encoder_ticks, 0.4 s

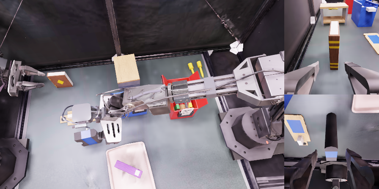R joints -8 20 0 10 37 -19, 59 84 137, -5 56 -82, -100 -8 0, 47. L joints 102 24 34 -70 75 148, 332 334 62, 0 -94 -34, -100 0 -2, 42. Camera -122 -38 732, 43 -6 -90, -14 -99 0
1958,2273,2045,2165,2473,1835,47,3204,2326,2440,1252,2905,3734,42

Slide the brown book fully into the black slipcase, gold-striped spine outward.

1961,2308,2025,2168,2456,1832,48,3178,2328,2446,1229,2891,3736,42
